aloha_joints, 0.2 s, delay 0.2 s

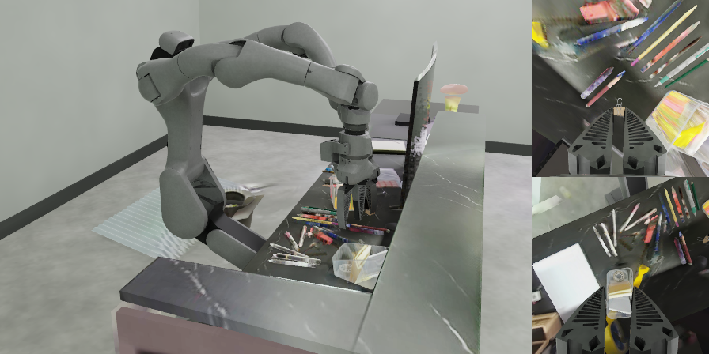R joints 33 -22 -152 -49 29 58 61, 335 -256 161, 0 0 -100, 41 91 1, 60. L joints -30 9 140 -82 -31 11 -52, 336 94 53, 18 13 -97, -71 70 -4, 23. Base. Camera 572 -1674 797, -30 89 -34, 95 32 0
[-0.526, 0.160, 2.451, -1.432, -0.536, 0.195, -0.909, 0.19, 0.581, -0.387, -2.657, -0.857, 0.511, 1.014, 1.068, 0.50, 0.000, 0.000, 0.000]

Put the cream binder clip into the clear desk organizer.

[-0.650, 0.326, 2.461, -1.378, -0.445, -0.271, -1.033, 0.15, 0.581, -0.387, -2.657, -0.857, 0.511, 1.014, 1.068, 0.51, 0.000, 0.000, 0.000]
